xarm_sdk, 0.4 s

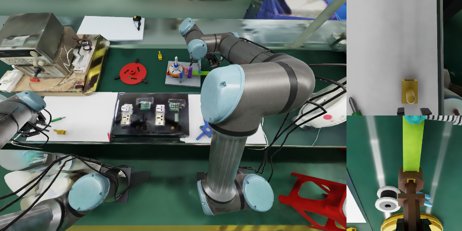R 675 -266 132, -1 -69 -72, 100 0 -1, 20. L 268 670 94, 0 0 -100, -100 2 0, 20. Camera 76 1 753, 38 0 -93, 1 -100 0
right.set_servo_cartesian([675.0, -266.2, 132.4, -179.0, 43.7, 90.7])
right.set_gripper_position(195)
left.set_servo_cartesian([268.3, 669.5, 94.3, -179.9, -0.1, -91.3])
left.set_gripper_position(194)

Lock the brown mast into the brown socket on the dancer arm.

right.set_servo_cartesian([675.0, -266.2, 123.1, -179.0, 43.7, 90.7])
right.set_gripper_position(3)
left.set_servo_cartesian([268.1, 669.4, 94.2, -179.9, -0.1, -91.3])
left.set_gripper_position(195)
